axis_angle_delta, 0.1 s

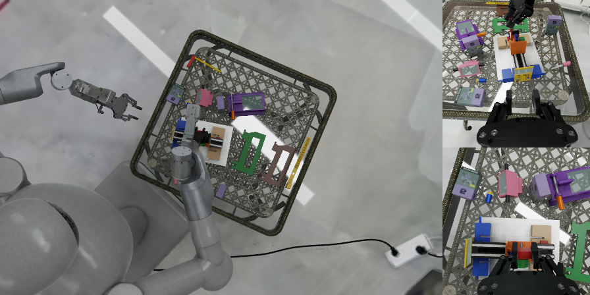R 495 0 160, 47 24 -85, 59 -80 10, 19. L 382 197 187, 37 -79 -49, -91 -42 -1, 29. Camera 414 -191 1491, 7 7 -99, 71 -70 0

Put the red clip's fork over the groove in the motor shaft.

right position: 0.5 -0.5 -0.7; rotation: 0.35 0.80 -0.49 4.1; gripper: 0.0
left gripper: 3.0
